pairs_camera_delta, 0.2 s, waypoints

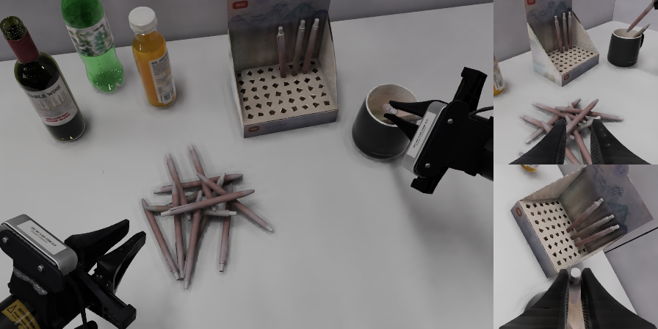R 187 -63 612, -56 -38 73, 34 -91 -22, 9. L -135 82 561, 56 -50 66, 80 52 -30, 18. Camera 697, 0 -50 -87

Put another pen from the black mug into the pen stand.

R: position x=+0 y=-2 z=-3 rotation rx=+0.1 ry=-0.2 rz=+0.3 grip=-9 | L: position x=+0 y=+0 z=+0 grip=-1
